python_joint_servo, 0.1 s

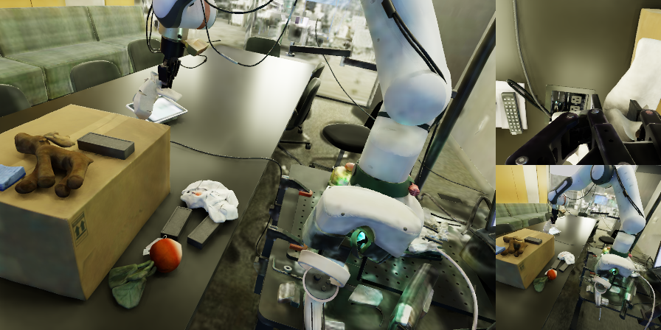R joints -15 34 -5 -92 8 135 -31, 683 -231 342, 14 2 -99, -11 99 0, 28. Camera 190 656 678, 16 -84 -52, -95 -27 15
arm.servo_j([-0.267, 0.601, -0.085, -1.609, 0.145, 2.354, -0.543])
arm.gripper.move(0.028)

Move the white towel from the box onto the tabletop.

arm.servo_j([-0.308, 0.665, -0.062, -1.618, 0.179, 2.445, -0.632])
arm.gripper.move(0.000)
